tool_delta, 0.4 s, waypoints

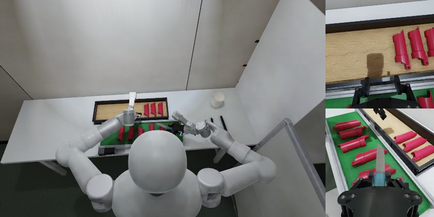R 51 1119 575, -73 59 35, 43 0 90, 23. L -179 1120 681, 0 82 58, 100 -3 3, 48. Camera 1237, 1 84 55, 100 -1 0

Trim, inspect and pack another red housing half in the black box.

R500500500500500500477 L387406449497504505501
